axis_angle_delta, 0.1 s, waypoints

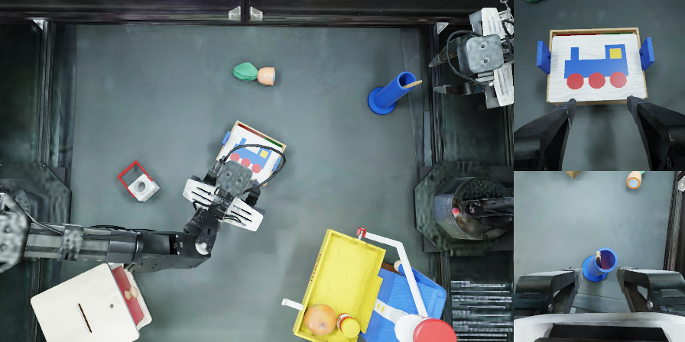R 233 -342 196, 2 51 -86, 97 21 15, 36. L 66 9 64, 62 -34 -71, -46 -89 2, 54. Camera -7 3 835, 11 -4 -99, -1 -100 4

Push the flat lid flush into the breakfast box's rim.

right position: 0.1 0.0 0.0; rotation: -0.45 -0.61 0.65 0.7; gripper: 3.5
left position: 1.6 -0.2 -0.5; rotation: 0.94 -0.30 0.14 1.7; gripper: 5.4
